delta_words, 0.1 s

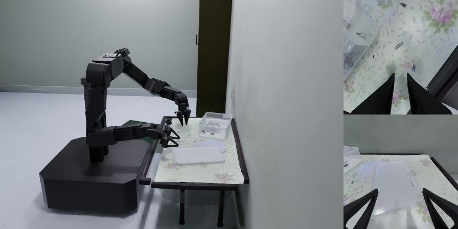R 31 723 1545, 92 37 -10, -10 -1 -99, 99. L 86 770 1927, 12 97 -23, -92 3 -38, 27. Camera 828, 0 34 94, 100 0 0

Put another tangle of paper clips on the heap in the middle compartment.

R left 1 down 3 L left 11 down 2 near 6 tipnear 2 ccw 3 open 1
